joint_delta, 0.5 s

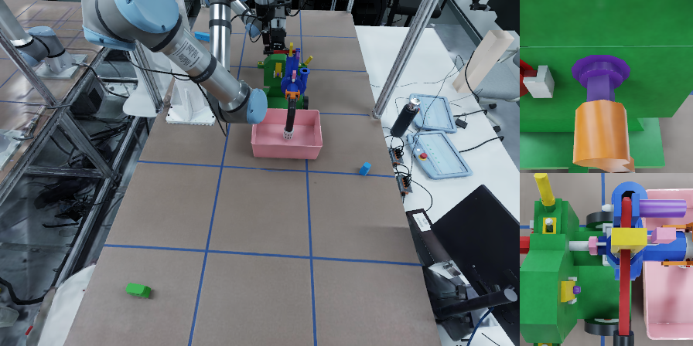R joints 36 -27 116 -138 109 65, 394 -41 395, 9 1 -100, -2 -100 -2, 45. L joints -42 -111 -101 -131 -131 14, 434 169 165, -2 -50 -87, -100 3 0, 18. Camera 420 -1132 1012, -3 57 -82, 100 5 0

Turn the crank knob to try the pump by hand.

R500500500500500500499 L501502498500501500482
